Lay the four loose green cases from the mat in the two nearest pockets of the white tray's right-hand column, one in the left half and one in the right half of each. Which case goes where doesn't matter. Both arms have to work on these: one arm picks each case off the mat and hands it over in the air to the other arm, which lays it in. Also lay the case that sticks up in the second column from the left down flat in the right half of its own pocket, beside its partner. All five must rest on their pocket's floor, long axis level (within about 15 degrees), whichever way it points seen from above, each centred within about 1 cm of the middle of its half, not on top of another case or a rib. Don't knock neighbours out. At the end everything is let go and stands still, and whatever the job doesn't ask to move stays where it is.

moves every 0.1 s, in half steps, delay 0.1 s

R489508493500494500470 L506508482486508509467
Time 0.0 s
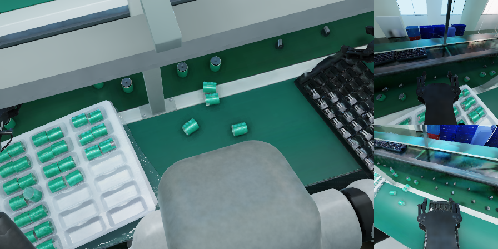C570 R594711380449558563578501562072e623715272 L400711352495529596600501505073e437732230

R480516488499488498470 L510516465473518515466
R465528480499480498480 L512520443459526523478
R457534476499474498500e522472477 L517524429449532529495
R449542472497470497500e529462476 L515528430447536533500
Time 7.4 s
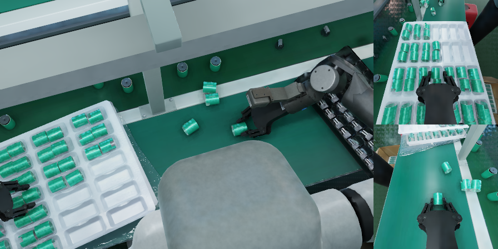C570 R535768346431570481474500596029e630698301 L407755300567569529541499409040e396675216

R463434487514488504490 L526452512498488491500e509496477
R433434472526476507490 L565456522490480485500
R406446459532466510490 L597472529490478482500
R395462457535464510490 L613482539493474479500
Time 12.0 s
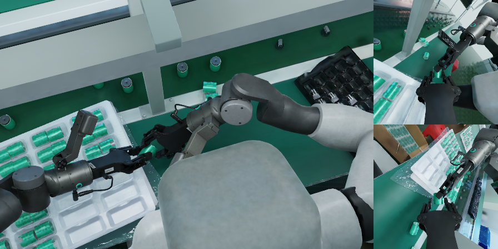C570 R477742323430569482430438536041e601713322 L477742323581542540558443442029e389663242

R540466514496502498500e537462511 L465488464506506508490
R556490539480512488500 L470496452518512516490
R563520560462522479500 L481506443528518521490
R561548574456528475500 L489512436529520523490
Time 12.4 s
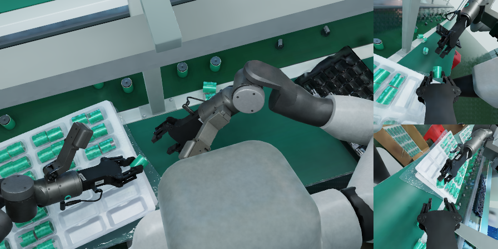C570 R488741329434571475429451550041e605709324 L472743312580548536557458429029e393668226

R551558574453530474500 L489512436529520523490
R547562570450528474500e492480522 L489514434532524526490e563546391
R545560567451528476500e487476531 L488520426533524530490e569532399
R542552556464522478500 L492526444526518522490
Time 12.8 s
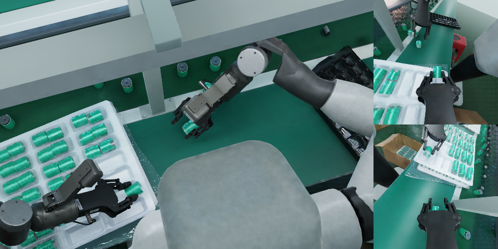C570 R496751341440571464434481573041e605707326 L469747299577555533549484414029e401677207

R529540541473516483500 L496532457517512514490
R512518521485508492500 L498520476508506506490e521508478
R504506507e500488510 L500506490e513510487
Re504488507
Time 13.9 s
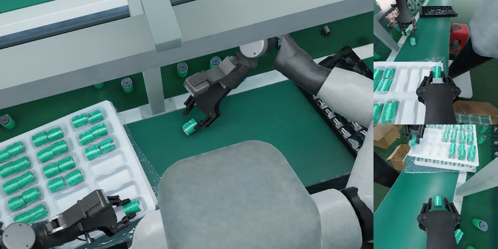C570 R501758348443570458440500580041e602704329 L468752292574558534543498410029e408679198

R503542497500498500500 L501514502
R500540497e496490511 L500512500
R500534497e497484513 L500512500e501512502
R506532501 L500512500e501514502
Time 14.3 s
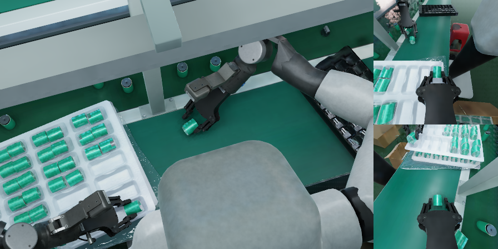C570 R501765348443570457440499580041e602705330 L468754292574558534542498409029e407679199

R503518500 L500506503
R499506498
hold
hold
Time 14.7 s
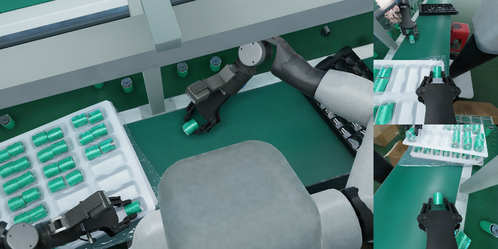C570 R502768348443571457440500580041e602704330 L468755292574558534542498409029e408681199

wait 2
R500500500500500500476 L500500500500502500516
R500500500500500500476 L500500500500502500516
R500500500500500500484 L500498500500500500512
R500500500500500500488e502482512
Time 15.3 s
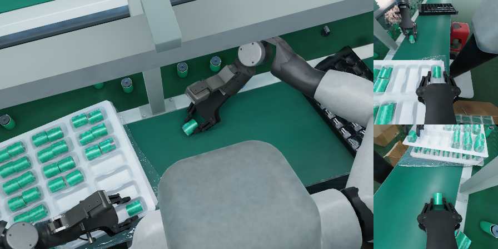C570 R502768348443570457440500580029e602703331 L468755293574558533542498409043e408681199

R499472498500498500488e510470515 L492472499497498497500
R502444499503498500488 L483446501496496495500
R471426475520490512490 L486444540482484484500
R449424451538480521490 L496452573467474470500
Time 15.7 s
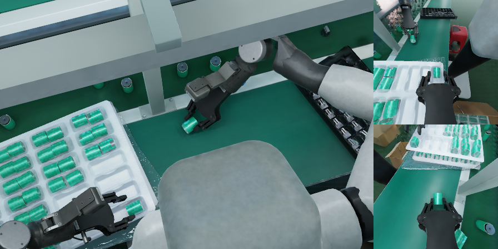C570 R500760346443572460438493578029e604700332 L467747295577555534547488413043e407681200

R433432431546474524490 L499466584467474470500e452518571
R429442427550472526490 L502474581467474470500e456512573
R430448418549470527490 L507476575471478472500
R431452420546472527490 L504484564474482478500
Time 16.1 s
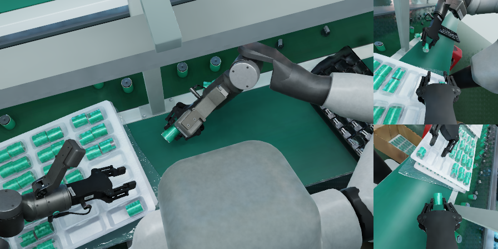C570 R488749336437573474430460559029e606698331 L468740310581545537556458428043e400682211

R444460432536476522490 L507492546481488487500
R458470444526482515490 L510500531491492495500e495520522
R480484470514490507490 L529508528496496495500e510556512
R494494484 L544514534498496494500
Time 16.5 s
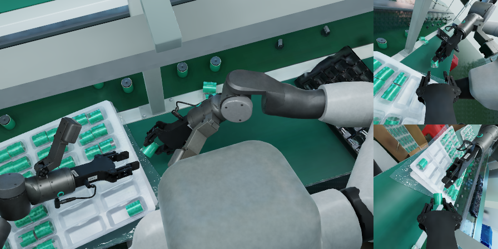C570 R477742324430569483430438536029e603699333 L471740319582542539557444440043e396685220

L541512528
R501500494 L532508520
R501500494 L516504510
R502500496 L505500503
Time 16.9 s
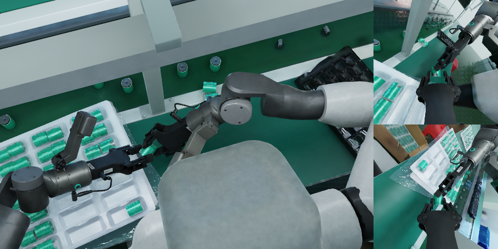C570 R477742324430569483430438535029e603699333 L478742323583540540556443440043e399695222

hold
hold
hold
L498502501498500501474
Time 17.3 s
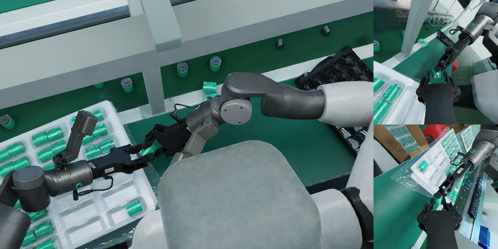C570 R477742324430569482430438535029e603699333 L478742323582540540557443440043e399696222

L497504503500500500474
L497502503500500500484
L498500501500500500490
L498500501500500500490
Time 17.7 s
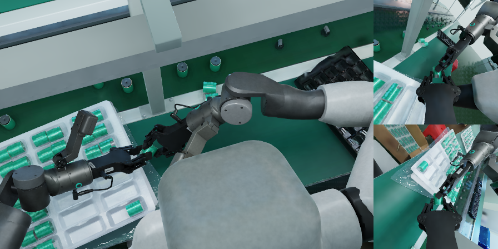C570 R477742323430569482430438535029e603699333 L477742324582540540557443440029e400696223

L498500501500500500490
R500502500500502500519
R500500500500502500519
R500500500500500500515
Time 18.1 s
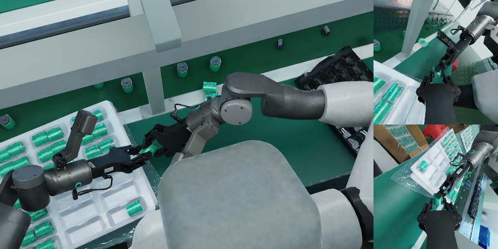C570 R477742323430569482430438535044e603698333 L477742324582540540557443440029e399696223

hold
R525482511499500498500 L482494484503502503490
R550462523499498496500 L463488468505506506490
R565484566500488487500 L463498455509510514490
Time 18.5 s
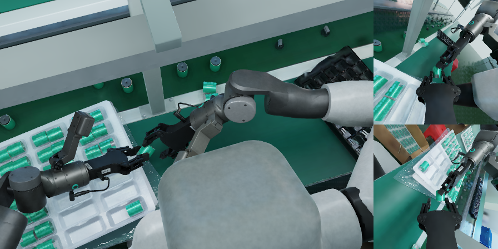C570 R481740324431570481429440536047e605697333 L475741322582541540557445439029e398692222

R572516599498480478500 L472508451512512518490
R563544627497484468500 L482512447512514518490
R551556627495486463500 L487516446511516517490e515492459
R553556620494490455500 L479518434517518520490
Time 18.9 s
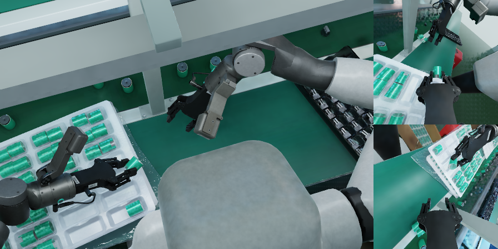C570 R495745343449580470414455526047e603690337 L469742313580547536557459428029e395676218

R563552619499494449500 L471516428523520525490
R564542615502492452500 L465518417527522530490
R569540612503490456500 L462520410530524533490
R559532594505494465500 L471528428522518526490
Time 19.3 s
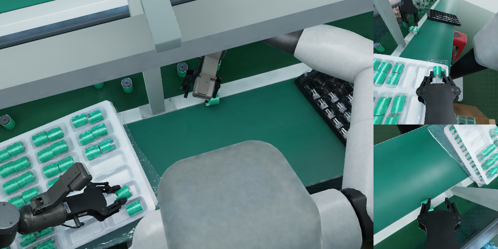C570 R509756368484592465402489517047e584679347 L461747294574559532546489412029e407681200

R545524570504496473500 L481534448514512517490
R524512535503498487500 L494520474506508508490
R510504515 L498504491e512508493
Le509510495
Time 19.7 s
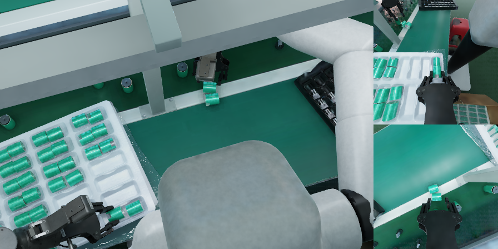C570 R514759376495594466401500516047e573671350 L458752288571563531542498409029e413680193

hold
hold
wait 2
R502516499500494500500 L504508502
R506534498500486500500 L507514502
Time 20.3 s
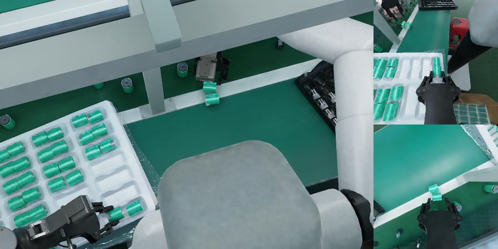C570 R514760376495594466401500515047e573671350 L459752288571563532542498409029e414681192

R506544495499490498500 L504514502
R502542496499494498500e474502500 L501512502
R500536497e474494500 L498512501
R507530502 L500512500e504510499
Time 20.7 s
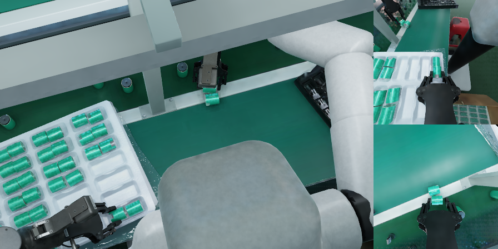C570 R514768375497594465400500508047e569673350 L460754288571563531542498409029e413681193

R504516502 L500506500e506510498
R502506499
hold
hold
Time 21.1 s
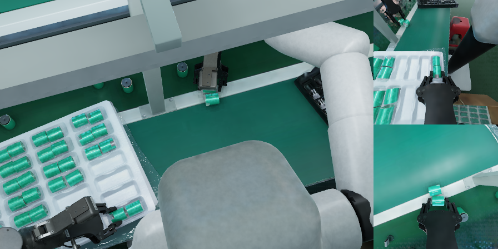C570 R515770376498594466400500508047e568674350 L460755288571563531542498409029e414682193

R502502499498500501476 L498500501502498499517
R502500499498500501476 L498500501502498499517
R499500498500500500484 L500500500500500500512
R500500500500500500490e486478501
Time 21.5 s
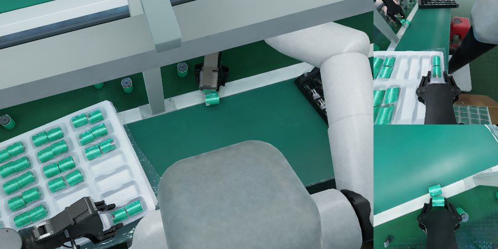C570 R515770376497594466400500508034e568673350 L459755288571562532542498409043e414683193

R497470497498502501490e497456503 L496488498
R503440500500504500490 L490476498
R479434484495524519490 L492460509498494494500
R462442464488542536490 L494452521494490489500
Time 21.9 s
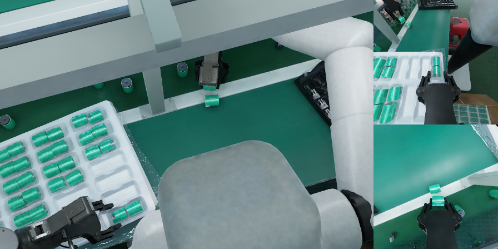C570 R514763375493593465401497513034e571667350 L459752288572562532542497410044e414682193

R459458454485548541490 L504464543489484483500
R458470452483550542490 L517476564485480479500
R458476449482550541490 L525484568485480476500
R459478448482548541490 L525486568485480476500
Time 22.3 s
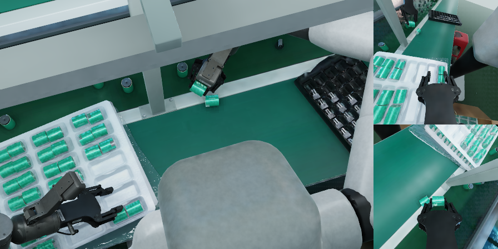C570 R505755367454582466417473548034e591665347 L461745298576554536553482417044e410684197

R458478446482548541490 L525488565484480477500
R459480448481550539490 L524488563485480479500
R461480447481550539490 L523488559488482479500
R461480447482548541490e560548456 L519490554488484479500
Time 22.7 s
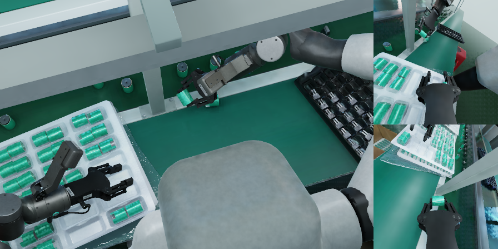C570 R495749358419557485456458579034e609671338 L467741313578544544561461430044e403688208

R464482447481546539490e545552460 L518490553488484482500
R465484448481544537490 L519490554489484483500
R466486453481542534490 L521486560488482479500
R469488453483540532490 L522484565487480475500
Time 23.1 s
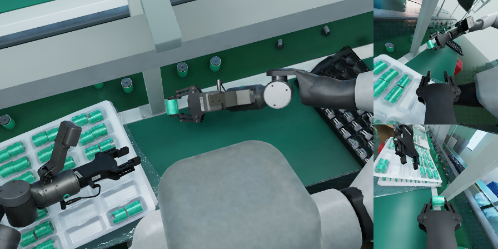C570 R488744351406534507491459591034e616679332 L470740323578538549562448441044e402694214

R471490456483538532490 L523482562489482478500
R472490453481536531490 L522484557489484481500
R477496462485530523490e480564488 L517486546492486484500
R482498468488522517490e481558487 L512490534495490488500
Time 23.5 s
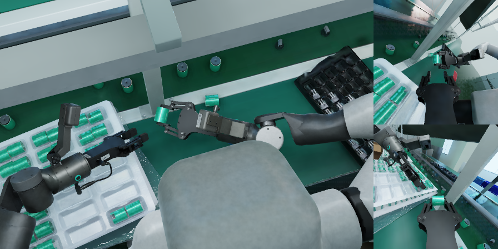C570 R482740345406514531525468592034e614690330 L474737335577532556560434455044e407706219

R493502485492512509490 L508496516498496494500
R498508488494504502490 L502498506
R500506497
R502506496
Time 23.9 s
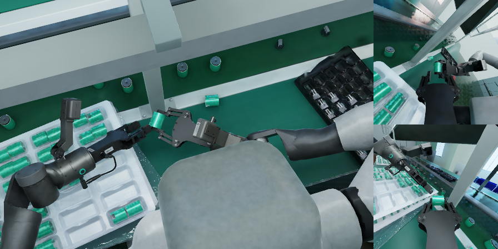C570 R480740342408509537533473590034e612696328 L475736338576529558559431458044e409710221

R503506497
R503506497
R502504499
hold
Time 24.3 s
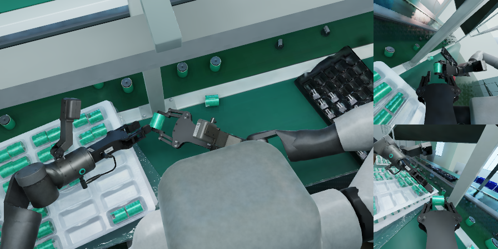C570 R480740342408510537534474590034e612696328 L475736338576529558559431458044e409710221

hold
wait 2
L518506509
L534514519
L535512520
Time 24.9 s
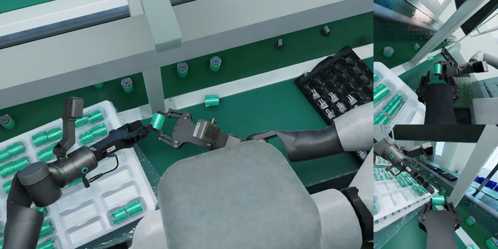C570 R480740342408510537534474590034e612696328 L479738340576530558559431458044e411712223

L527508520
L521506516
L519506513
L509504508
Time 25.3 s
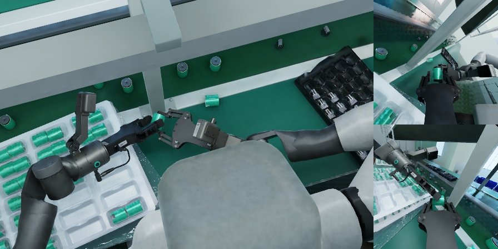C570 R480740342408510537534474590034e612696328 L483739343576529558558431458044e413716226

L503502503
hold
hold
hold
L498502501500500500474
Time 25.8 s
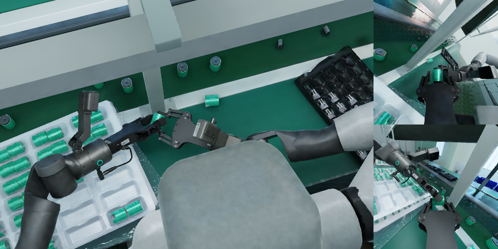C570 R480740342408510537534474590034e612696328 L484739343576529558558431458044e414717227

L497502500500500500474
L500502500500500500483
L500500500500500500489
L500500500500500500489
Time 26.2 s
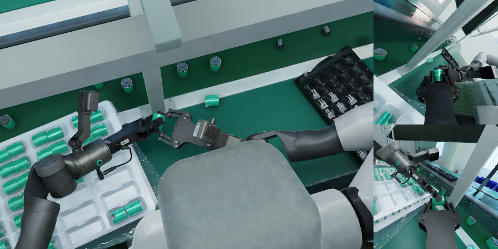C570 R480740342408510537534474590034e612696328 L483740343576529558559431458029e414717227

L500500500500500500489
R500500500500500500515
R500500500500500500515
R500500500500500500511
hold
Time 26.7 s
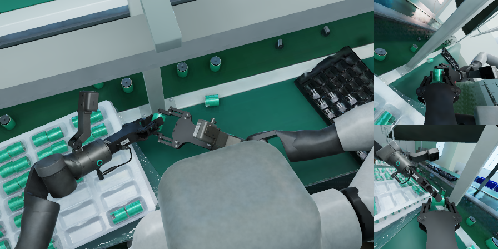C570 R480740342408510537534474590046e612696328 L483740343576529558559431458029e414717227

R525500492
R548498486499498498500
R565510500493492485500 L483498480505508509490
R571518519488486476500 L467494463511518519490
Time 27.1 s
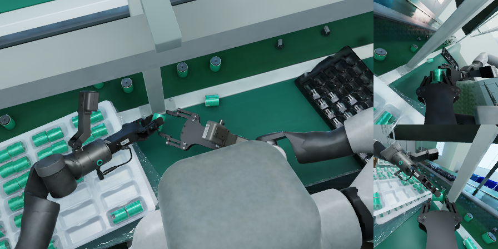C570 R487741340407513535532475592047e617692325 L483740342577530557559431457029e412716226

R564520543488486473500 L457506439518528537490
R551524549489484471500e533458478 L460520417522536549490
R546524555489484471500e521470485 L462526404524540551490
R548524564489484471500 L462526404522542549490
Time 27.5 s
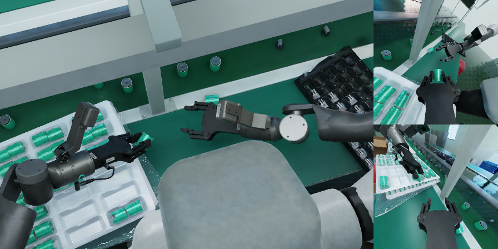C570 R498746346409535521515481597047e626681321 L475742329578544545562457435029e402700223

R551526564487482469500 L469522419516536541490
R553526567486482467500 L476518434512528534490
R553528567486482467500 L479520440513524531490
R552528569488482466500 L480522438511526529490
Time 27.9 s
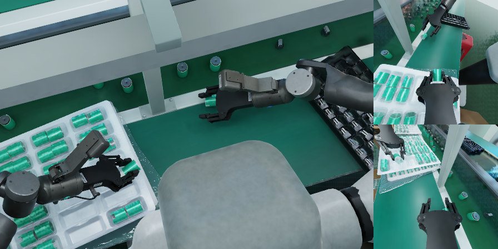C570 R510754359419559500494492600047e624676324 L468747312570563533551487415029e395679219

R543524558490486472500 L485526447509520521490
R531516547493490479500e475506526 L486532465508512516490
R518510524495494488500e486510511 L495518481505506509490
R505502512 L502502493
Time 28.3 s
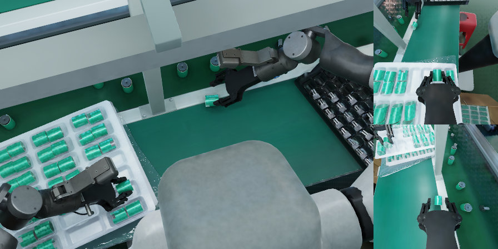C570 R517757367430570490485500599047e620676329 L465752304565570529543498410029e398679213

R503504500
R503504500
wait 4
R499518496500504500495 L501506502502500496490
R498534494500508500495 L503514500502500490490
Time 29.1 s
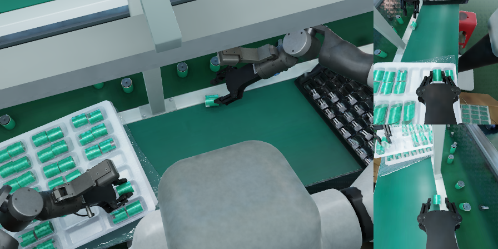C570 R517758368430571490486500599047e619677329 L466752304565570530543499409029e398679212

R497542490498506501500 L500516500501500492490
R496540493498504501500 L499514498
R500536497 L500514500
R500530497 L500514500
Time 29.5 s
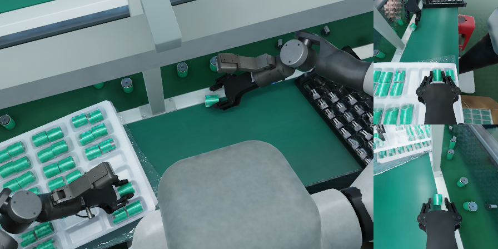C570 R516766367429570493490501600043e618679330 L466755304568567530542498409029e397678214

R500518500 L500508500
R500506500
hold
hold
